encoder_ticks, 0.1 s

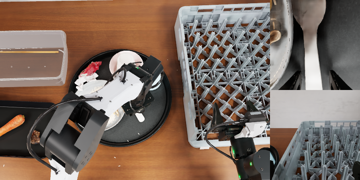R joints 0 0 1 -4 -4 2, 245 -235 182, 100 7 -6, 7 -100 -3, 94. L joints -36 117 78 -52 -1 -65, 297 35 20, -1 1 -100, 48 -88 -1, 33. Camera 24 43 888, 36 -1 -93, -2 -100 0
2045,2051,2057,1998,1997,2068,94,1635,3374,2938,1453,2036,1305,33

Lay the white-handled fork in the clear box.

2045,2051,2057,1998,1997,2068,94,1643,3379,2933,1461,2041,1306,34
